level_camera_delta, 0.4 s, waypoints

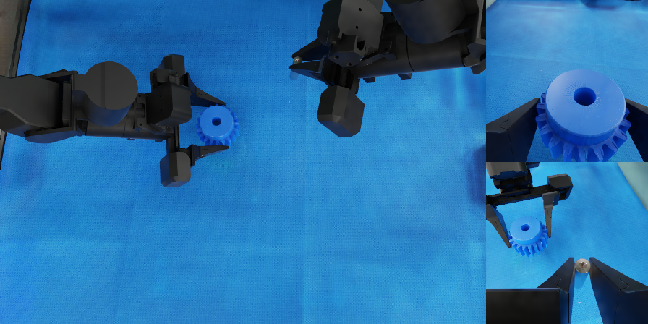R 65 456 230, -76 63 18, 22 -2 97, 10. L -49 557 179, 88 48 7, 9 0 -100, 62. Camera 633, -2 98 21, 100 2 0

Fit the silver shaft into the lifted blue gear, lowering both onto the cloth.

R416491458499486500490 L521477510501499499459
